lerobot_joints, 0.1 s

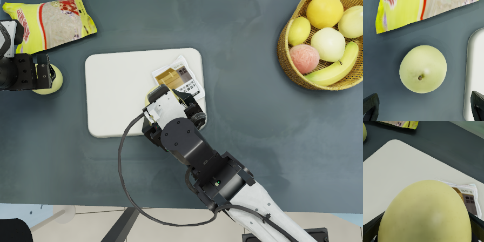R joints 41 96 51 8 9 1, 361 46 108, 70 40 -60, 54 -83 8, 74. L joints 14 122 109 -67 3 13, 444 330 115, 19 0 -98, 0 -100 1, 98. Camera 270 20 703, 9 -2 -100, -7 -100 2
{"right_j1.pos": 40.7, "right_j2.pos": 95.7, "right_j3.pos": 50.6, "right_j4.pos": 8.1, "right_j5.pos": 8.9, "right_j6.pos": 0.8, "right_grip.pos": 76, "left_j1.pos": 13.8, "left_j2.pos": 121.8, "left_j3.pos": 108.9, "left_j4.pos": -66.6, "left_j5.pos": 2.9, "left_j6.pos": 13.2, "left_grip.pos": 100}

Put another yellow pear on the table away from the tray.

{"right_j1.pos": 35.9, "right_j2.pos": 90.0, "right_j3.pos": 56.8, "right_j4.pos": -17.0, "right_j5.pos": 2.6, "right_j6.pos": -6.0, "right_grip.pos": 70, "left_j1.pos": 13.8, "left_j2.pos": 121.8, "left_j3.pos": 108.9, "left_j4.pos": -66.6, "left_j5.pos": 2.9, "left_j6.pos": 13.2, "left_grip.pos": 100}
